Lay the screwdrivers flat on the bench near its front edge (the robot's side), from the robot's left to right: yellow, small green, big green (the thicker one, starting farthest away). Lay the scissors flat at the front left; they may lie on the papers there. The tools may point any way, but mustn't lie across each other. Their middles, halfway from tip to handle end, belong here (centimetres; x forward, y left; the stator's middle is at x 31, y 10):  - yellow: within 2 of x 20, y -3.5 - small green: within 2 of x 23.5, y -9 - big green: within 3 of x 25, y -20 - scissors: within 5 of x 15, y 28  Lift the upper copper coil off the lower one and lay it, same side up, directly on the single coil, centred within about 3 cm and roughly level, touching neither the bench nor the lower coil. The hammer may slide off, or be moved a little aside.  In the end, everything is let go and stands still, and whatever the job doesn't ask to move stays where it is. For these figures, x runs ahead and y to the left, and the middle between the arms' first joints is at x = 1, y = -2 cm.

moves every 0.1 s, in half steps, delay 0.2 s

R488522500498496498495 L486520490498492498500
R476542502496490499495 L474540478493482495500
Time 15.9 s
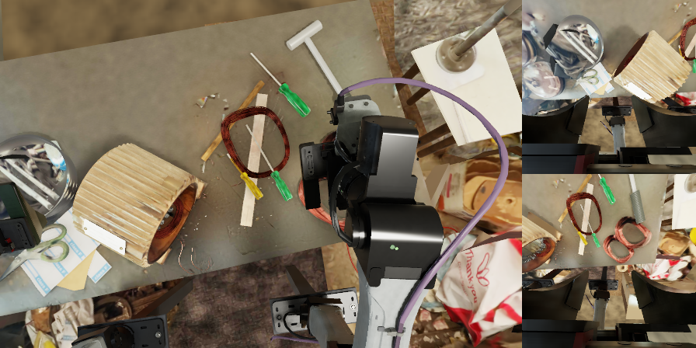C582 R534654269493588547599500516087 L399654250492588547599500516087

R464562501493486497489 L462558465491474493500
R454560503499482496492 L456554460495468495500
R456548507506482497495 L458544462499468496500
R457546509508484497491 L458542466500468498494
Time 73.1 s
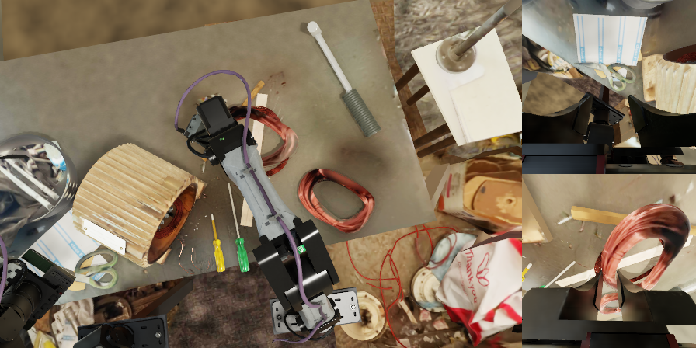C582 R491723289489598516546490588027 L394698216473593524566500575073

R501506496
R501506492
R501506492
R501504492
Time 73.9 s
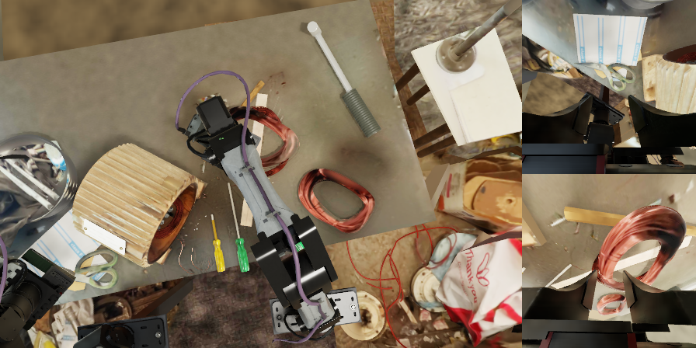C582 R491724290491598518546488588052 L394698216473593524566500575073

R500476498
R500454498
R503420495
R507392495
R520372483
R530354473
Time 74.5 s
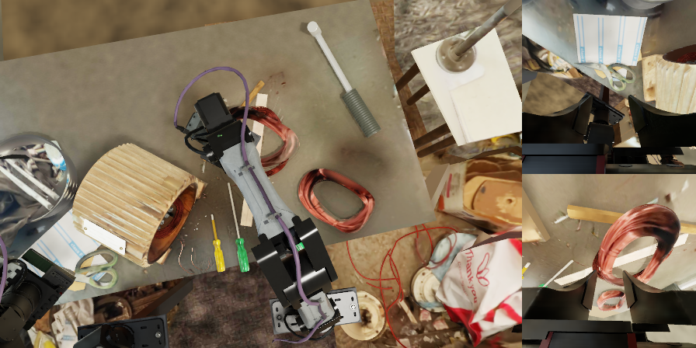C582 R491720290492598516546489588052 L394698216473593524566500575073

R534354469505500503500
R536362470505500505500
R531404477
R524438482
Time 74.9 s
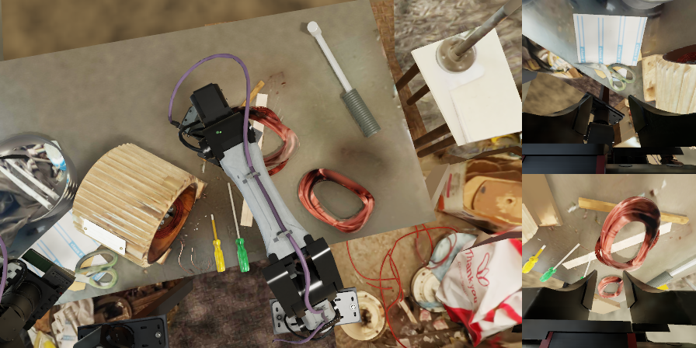C582 R492707288492598516546489588052 L394698216473593524566500575073

R514462486
R509466491
R505464495505498505500
R504464497507498505500
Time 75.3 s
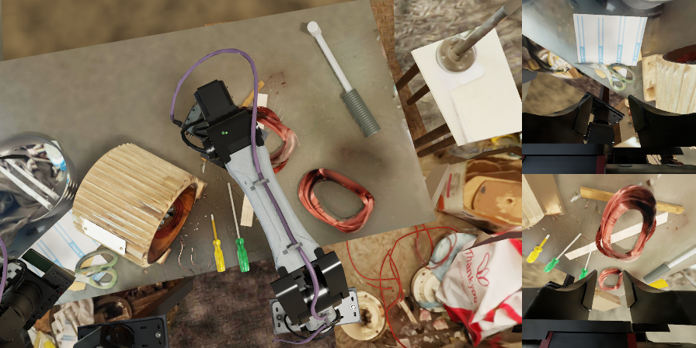C582 R495699286493599515546490588052 L394698216473593524566500575073

R504466499507498505500
R502470502507500505500
R500482502505500503500
R498496500
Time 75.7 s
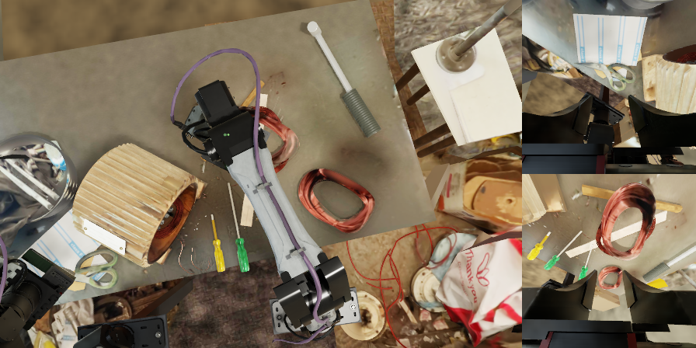C582 R496696285492598516545489588052 L394698216473593524566500575073

R498506500
R498506500
R498506500
R498506500
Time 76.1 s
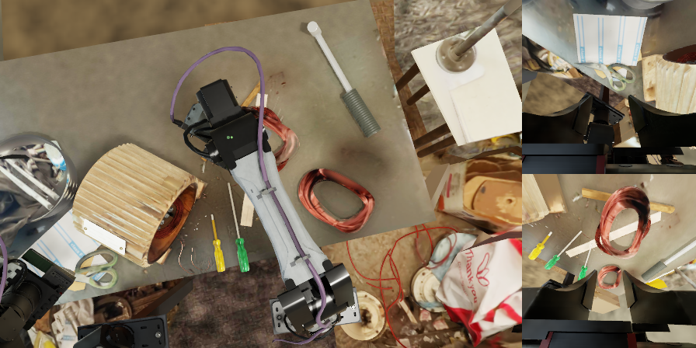C582 R496694286491598518546488588052 L394698216473593524566500575073

R498506500
R498506500
R498506500
R498506500
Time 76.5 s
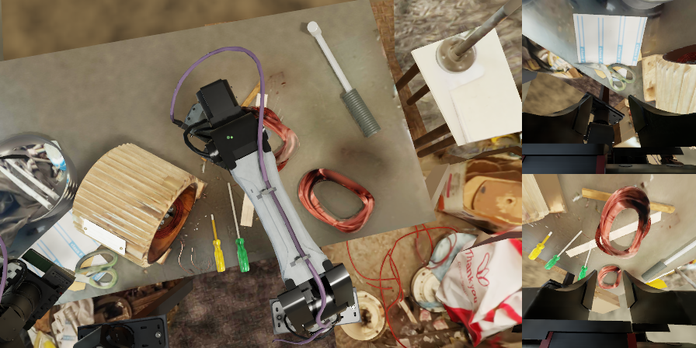C582 R496694286491598518546488588052 L394698216473593524566500575073

R498506500
R500506500
R500506500
R500506500
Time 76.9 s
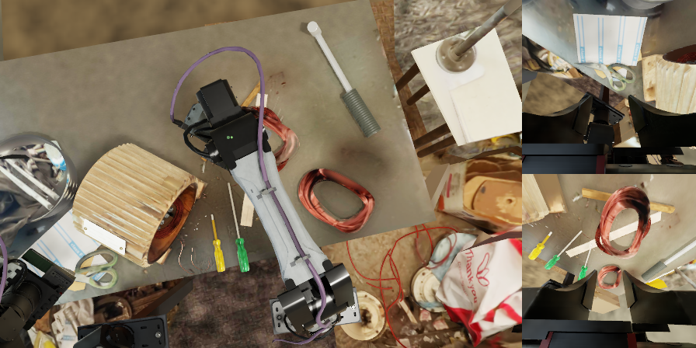C582 R496694286491598518546488588052 L394698216473593524566500575073

R500506502
R500506502
R500504500
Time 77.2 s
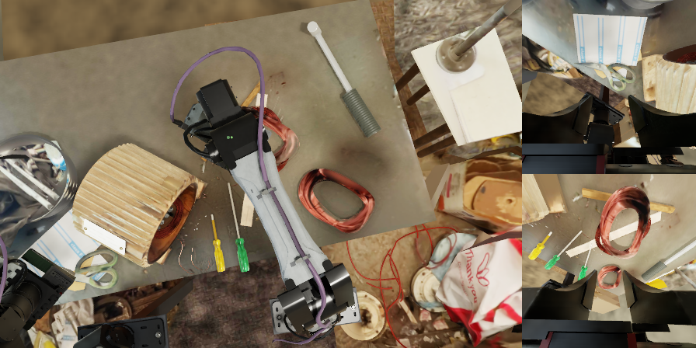C582 R496694286491598518546488588052 L394698216473593524566500575073

R500504500
R500504500
R500504500
R500504500
done
